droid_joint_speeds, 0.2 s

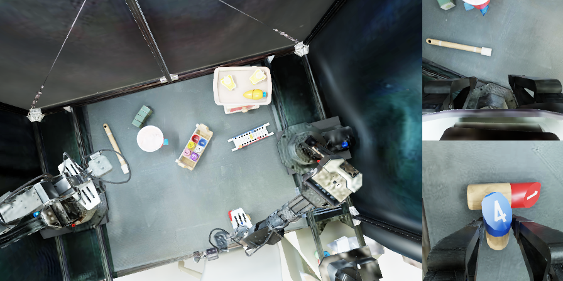R joints 34 17 18 -2 52 31, -224 -140 33, 0 5 -100, 99 10 0, 25. L joints 19 -32 27 1 89 -5, 74 279 253, 4 -9 -100, -92 -39 0, 45. Camera 41 -83 1002, 9 -3 -100, -25 -97 0

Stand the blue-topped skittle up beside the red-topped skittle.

[0.00, -0.03, -0.02, -0.01, 0.03, 0.00, 0.99, 0.00, 0.00, 0.00, 0.00, 0.00, 0.00, 0.24]
